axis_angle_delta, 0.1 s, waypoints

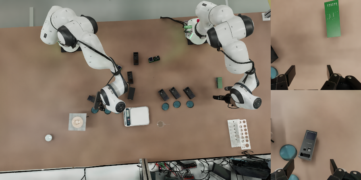R 485 -288 111, -21 -47 -86, -96 29 8, 78. L 525 603 89, -17 -21 -96, 7 97 -23, 68. Camera 584 -39 1525, -11 1 -99, 7 100 0

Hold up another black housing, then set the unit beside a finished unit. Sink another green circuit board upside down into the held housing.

right position: -0.4 2.0 -0.5; rotation: 0.31 0.06 0.95 10.6; gripper: 7.8
left position: -5.3 3.4 2.0; rotation: 0.94 -0.23 0.26 9.4; gripper: 6.8
